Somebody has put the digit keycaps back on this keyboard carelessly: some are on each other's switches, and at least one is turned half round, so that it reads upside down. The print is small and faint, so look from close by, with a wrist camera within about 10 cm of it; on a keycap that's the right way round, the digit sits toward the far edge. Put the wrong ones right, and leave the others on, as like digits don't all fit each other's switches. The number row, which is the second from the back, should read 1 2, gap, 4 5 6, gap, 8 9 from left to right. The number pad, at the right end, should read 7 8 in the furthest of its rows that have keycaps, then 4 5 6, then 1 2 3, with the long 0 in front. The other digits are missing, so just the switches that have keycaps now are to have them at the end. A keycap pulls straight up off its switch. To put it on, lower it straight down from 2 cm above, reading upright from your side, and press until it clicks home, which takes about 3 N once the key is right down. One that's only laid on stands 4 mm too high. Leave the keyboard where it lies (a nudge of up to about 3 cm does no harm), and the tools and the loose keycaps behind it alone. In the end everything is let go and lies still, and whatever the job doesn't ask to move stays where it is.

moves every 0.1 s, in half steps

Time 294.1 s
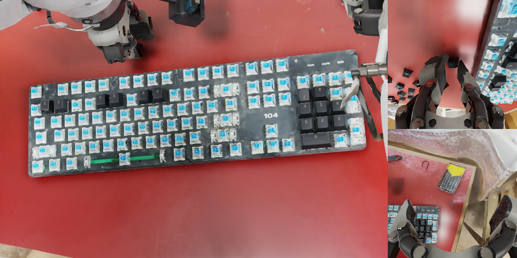C570 R517662340495556583600499507121e518657217 L432705343500600502504502400013e375609299

L498512499
L496508499
L496506499498502499514
L498504499498502499505
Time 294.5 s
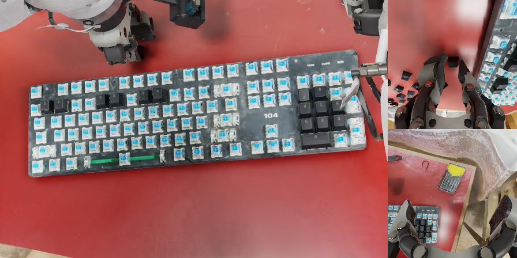C570 R517662340495556583600499507121e518657217 L432707343500600501503501400019e376610299

hold
hold
hold
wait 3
L500492500
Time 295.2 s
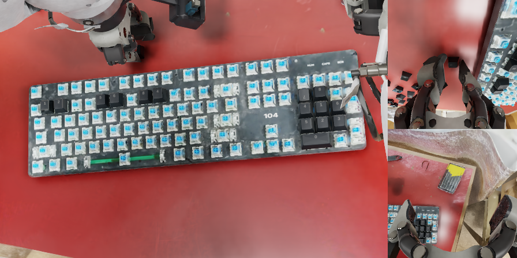C570 R517662340495556583600499507121e518657217 L432707342500600501503501400018e376610299

L500486500
L499472502
L501462504
L512458487504498499500
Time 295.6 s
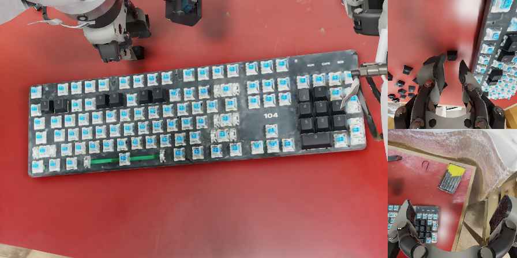C570 R517662340495556583600499507121e518657217 L432702342499600501503501400018e374608299

L522458469
L534468450504502499500
L536478450506502500500
L533484451504502499500
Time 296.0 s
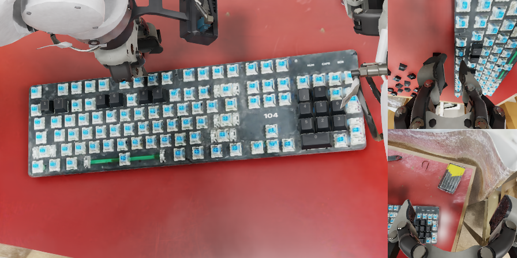C570 R517662340495556583600499507121e518657217 L438696332500600504503504400018e371606299

L523488459504500499500
L511494476
L508504481
L510508482e509490505
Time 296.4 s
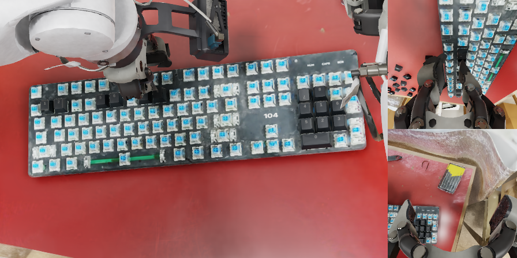C570 R517662340495556583600499507121e518657217 L441696327500600506504506400018e371607299

L513508477502502501500e512488508
L510502486
L506502493
L505506497
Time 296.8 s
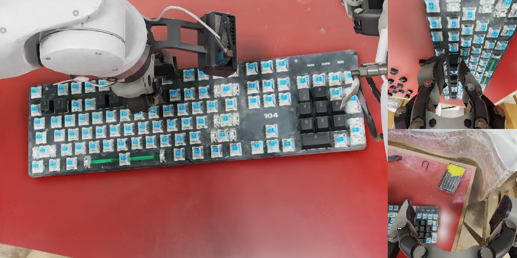C570 R517662340495556583600499507121e518657217 L442697324500600507503507400018e372606300

L502510501
L500514500
L500512500e507494504
L500510500e507492504
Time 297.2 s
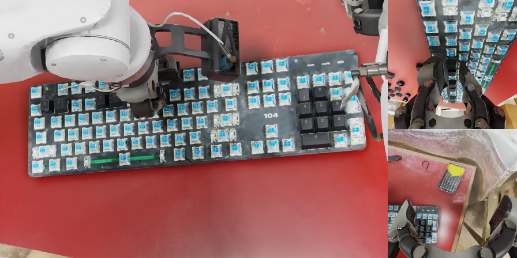C570 R517662340495556583600499507121e518657217 L443700324500600507503507400018e373606300

L498502506
hold
hold
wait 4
L500500500502498501491
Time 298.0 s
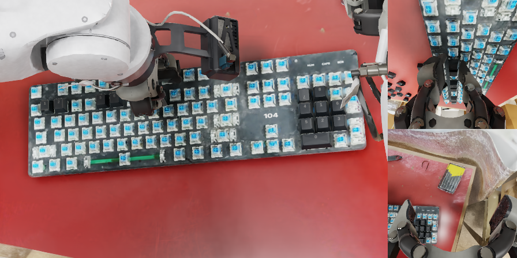C570 R517662340495556583600499507121e518657217 L443700324500600507503507400016e374605300

L500500500500498500491
L500500500500500500494
hold
hold
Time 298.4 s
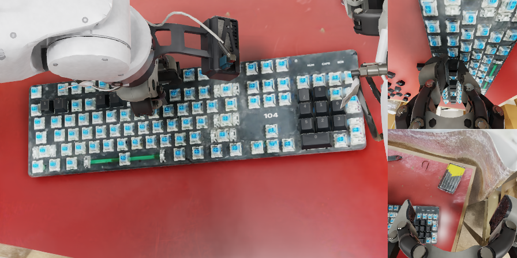C570 R517662340495556583600499507121e518657217 L443700324500600507503507400013e374605300

hold
L499496502500500500504
L499492502
L499486502
L499482502
L500478500
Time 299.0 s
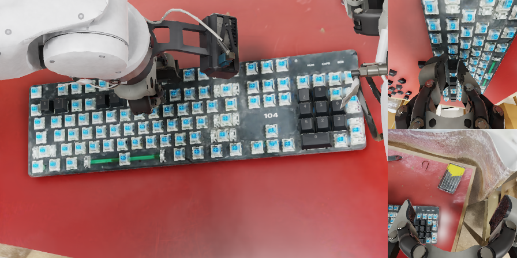C570 R517662340495556583600499507121e518657217 L443698324499600507503507400013e373604300

L501474498
L501484498
L501494498
Le503490503
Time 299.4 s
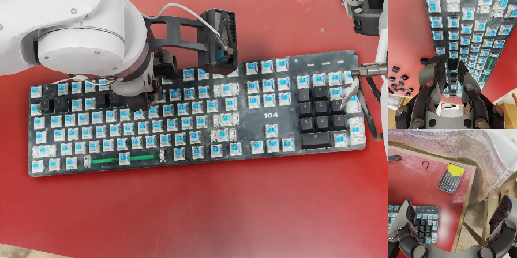C570 R517662340495556583600499507121e518657217 L443695324500600507504507400013e373603301

hold
hold
hold
hold
L486496498
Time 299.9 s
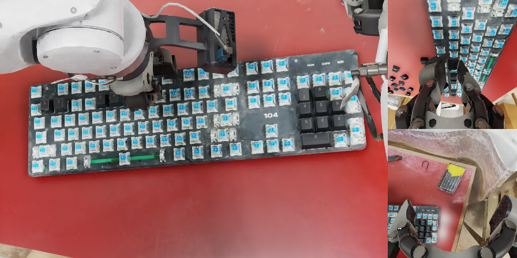C570 R517662340495556583600499507121e518657217 L443695324500600507503507400013e372602301

L471492498
L446492500
L434494499
L444498500
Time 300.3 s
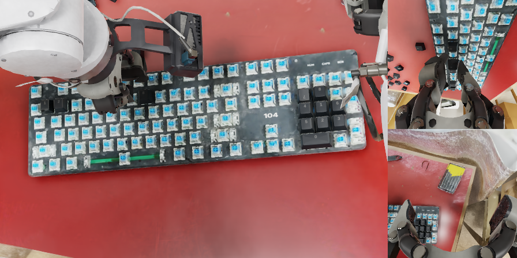C570 R517662340495556583600499507121e518657217 L432694324500600507504507400013e363600299

L456500499
L461500499
L460502501
L468502501
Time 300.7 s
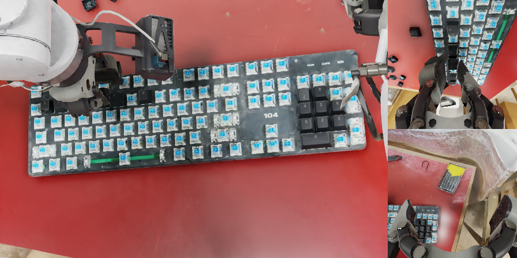C570 R517662340495556583600499507121e518657217 L425694323500600507504507400013e357598297

L475500501
L484500499
L487502500
L485504500
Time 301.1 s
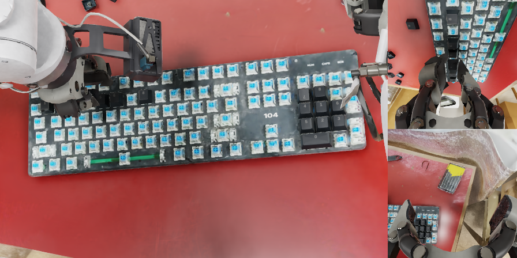C570 R517662340495556583600499507121e518657217 L422694323500600507504507400013e355598296

L483504501
L484506499
L484506499
L490504499
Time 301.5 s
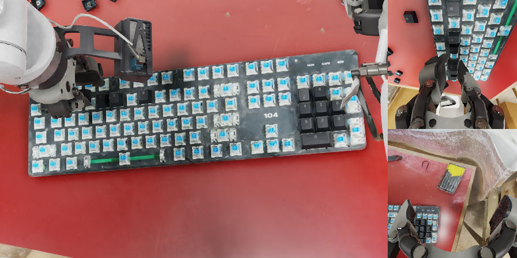C570 R517662340495556583600499507121e518657217 L419695324500600508504508400013e353598295

L494502498
L499502498
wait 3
L499508498
L499514498
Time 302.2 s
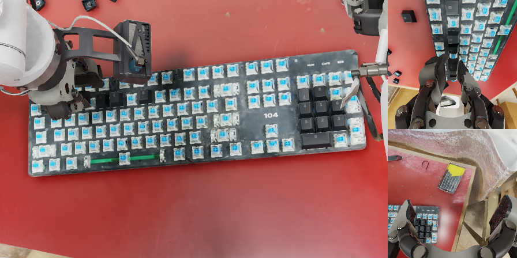C570 R517662340495556583600499507121e518657217 L419696323500600507503507400013e353598295

L498516499
L499516502
L499516502
L499516502
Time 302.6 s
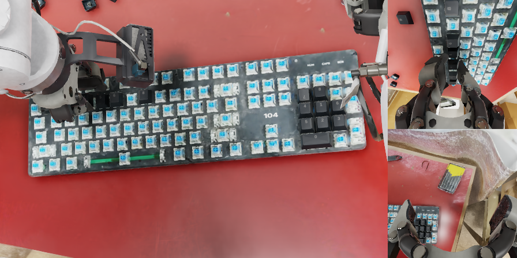C570 R517662340495556583600499507121e518657217 L419699323500600507503507400013e353599295

L499514502
L500514500
L500510500
L500508500
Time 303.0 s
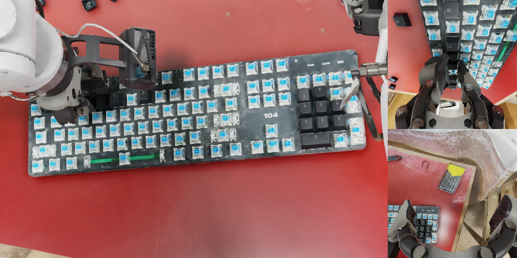C570 R517662340495556583600499507121e518657217 L419701324500600507503507400013e354600295

L500506500
L500504500
L500500500502500501514
L500496500
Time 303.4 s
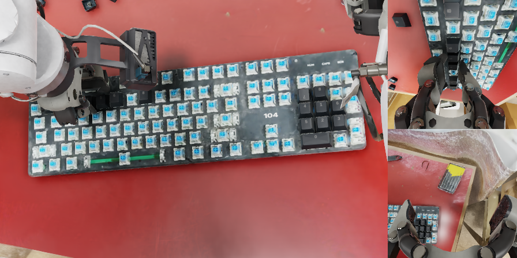C570 R517662340495556583600499507121e518657217 L419701323500600508503508400021e354600295

L501492498
L498490501500500500492
L499480502500500500491
L499470502500500500494
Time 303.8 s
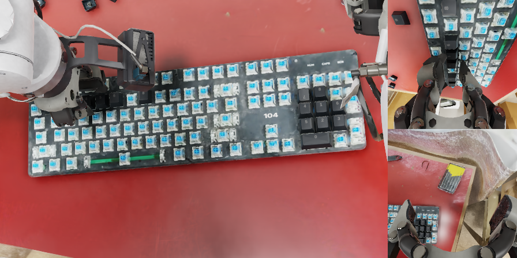C570 R517662340495556583600499507121e518657217 L418699323499600507503507400018e354600295

L503476503
L501490504
L499496504
L499496504
L499496504
L501496504
L501496502
